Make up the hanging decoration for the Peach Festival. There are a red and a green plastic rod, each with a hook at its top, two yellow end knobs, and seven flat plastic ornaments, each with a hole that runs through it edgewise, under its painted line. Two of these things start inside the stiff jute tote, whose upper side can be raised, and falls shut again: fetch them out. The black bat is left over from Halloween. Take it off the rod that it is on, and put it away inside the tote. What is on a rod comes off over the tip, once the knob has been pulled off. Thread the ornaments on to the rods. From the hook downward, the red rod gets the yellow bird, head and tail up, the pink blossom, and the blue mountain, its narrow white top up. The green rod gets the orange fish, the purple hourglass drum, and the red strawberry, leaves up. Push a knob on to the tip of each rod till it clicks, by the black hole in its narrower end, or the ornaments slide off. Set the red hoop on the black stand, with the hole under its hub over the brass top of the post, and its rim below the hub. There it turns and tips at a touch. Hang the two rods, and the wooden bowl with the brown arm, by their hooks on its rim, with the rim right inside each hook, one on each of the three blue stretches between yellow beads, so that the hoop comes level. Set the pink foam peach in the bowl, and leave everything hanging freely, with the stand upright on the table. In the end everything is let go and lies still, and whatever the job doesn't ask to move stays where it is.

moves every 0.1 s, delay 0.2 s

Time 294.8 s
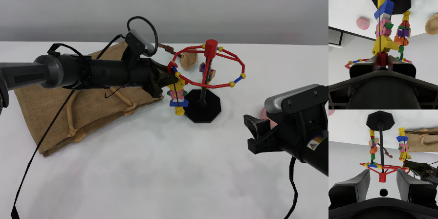C556 R546615321465556575407492463043 L507628358586544528462517591017

L502509503504501504490
L502508502505501504490
L502509502506502504490
L502510502506502504490
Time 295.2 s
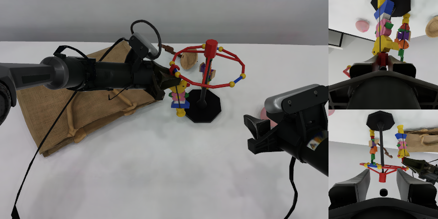C556 R546615321465556575407492463043 L508631358585544528462516591017

L501508502504501504490
L501505501503501503490
L501503501502500502490
L501502500
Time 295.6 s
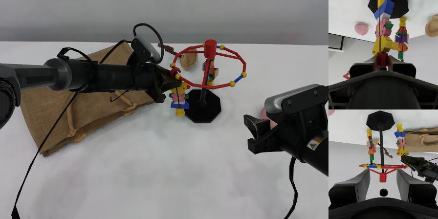C556 R546615321465556575407492463043 L509633359585545528464512592017

L501502500
L500502500
L500502500
hold
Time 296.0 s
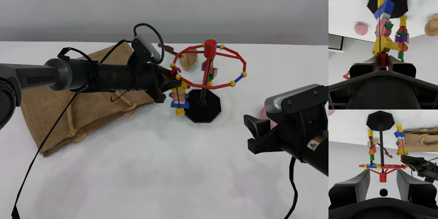C556 R546615321465556575407492463043 L509634359585545528464510593017

hold
hold
hold
hold
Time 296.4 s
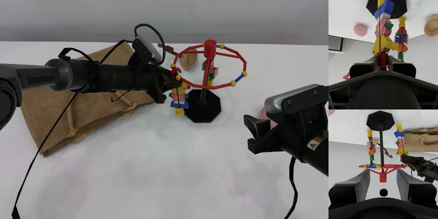C556 R546615321465556575407492463043 L509634359584546528464509593017

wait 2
L500503500502501502490
L501506501504502503490
L502508502505503504490
L502509502505503504490
L501506502504502503517
L501503501502501502517
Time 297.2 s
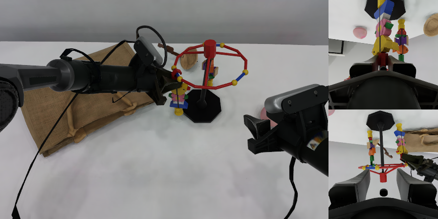C556 R546615321465556575407492463043 L509636359584547529465505594017

L500502501501500501513
L500502501
L500502501
L500501501
